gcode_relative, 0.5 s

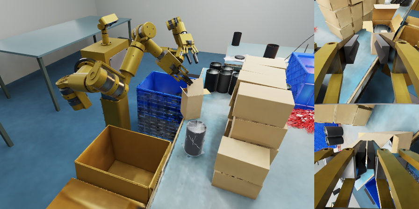R 544 -144 253, 59 39 -71, -59 -38 -71, 2. L 514 112 272, 48 -72 -50, -84 -55 0, 29. Camera 695 -1071 736, -28 78 -56, 94 34 0

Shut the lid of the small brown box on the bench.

T1 G91 G1 X-11.1 Y19.0 Z-7.0 A0.0 B0.0 C-0.1 S3.8
T2 G91 G1 X0.0 Y0.0 Z0.0 A0.0 B0.0 C0.0 S29.4
